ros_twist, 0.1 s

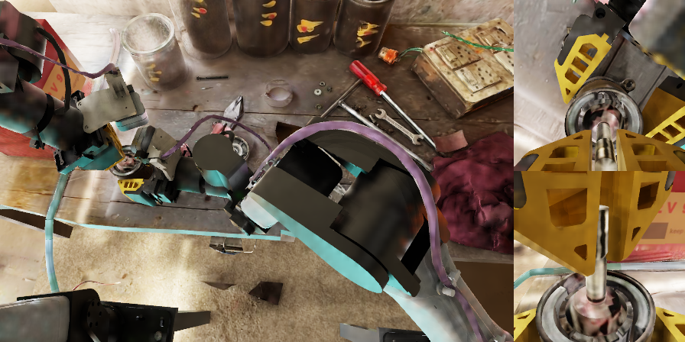R 256 259 69, 11 99 -3, 99 -11 -2, 59. L 258 263 119, 14 -26 -96, -86 -51 2, 10. Camera 54 3 547, 39 8 -92, 9 -100 -5

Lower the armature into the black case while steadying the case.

right_twist: {linear: {x: 0.000, y: 0.000, z: 0.000}, angular: {x: 0.00, y: 0.00, z: 0.00}}
right_gripper: {position: 0.053}
left_twist: {linear: {x: -0.006, y: 0.009, z: 0.040}, angular: {x: -0.22, y: -0.23, z: 0.02}}
left_gripper: {position: 0.000}
